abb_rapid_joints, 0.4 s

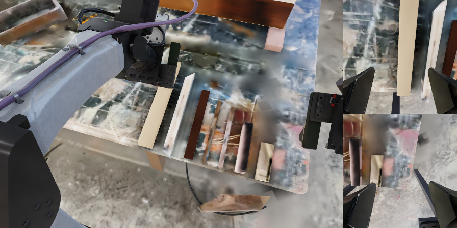R joints 40 75 62 -52 22 39, 244 -166 156, 54 -4 -84, -9 -100 -1, 85. L joints -14 100 79 -39 -2 -3, 397 210 125, 50 -10 -86, -19 -98 0, 86. Camera 45 115 624, 46 7 -89, 6 -100 -4
T_ROB_R: MoveAbsJ [39.7,74.6,62.3,-52.4,22.3,39.3], vmax, fine, tool0;
T_ROB_R: g_MoveTo 85.3;
T_ROB_L: MoveAbsJ [-14.3,100.0,79.1,-38.6,-1.9,-3.3], vmax, fine, tool0;
T_ROB_L: g_MoveTo 86.4;

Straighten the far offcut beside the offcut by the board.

T_ROB_R: g_MoveTo 85.9;
T_ROB_L: MoveAbsJ [-13.8,98.1,81.2,-44.1,-1.8,-2.6], vmax, fine, tool0;
T_ROB_L: g_MoveTo 87.0;
